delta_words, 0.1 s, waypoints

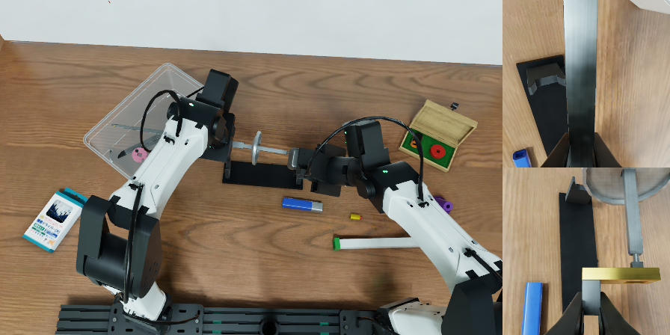R 125 767 338, -60 71 36, 15 -35 93, 10. L -53 769 404, 11 94 32, 17 -34 93, 14. Camera 933, 1 91 41, 100 -2 0

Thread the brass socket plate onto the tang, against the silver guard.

R right 1 down 3 away 4 cw 1 tipright 1 close 10 L up 1 tipaway 0 close 14
